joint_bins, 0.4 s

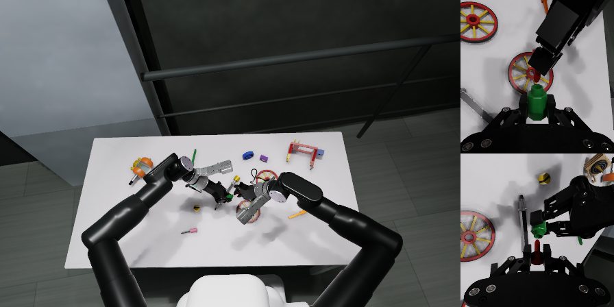R joints 72 49 -77 -104 -7 -3 51, 441 -56 178, 24 53 -81, 53 63 57, 13. L joints -81 31 92 -75 -51 38 -59, 439 -12 146, -19 -65 -74, -95 -6 29, 19. Camera 50 -2 1277, 46 -3 -89, -6 -100 0

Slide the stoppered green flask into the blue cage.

128 124 131 152 148 95 132 0 128 128 128 128 128 128 128 13
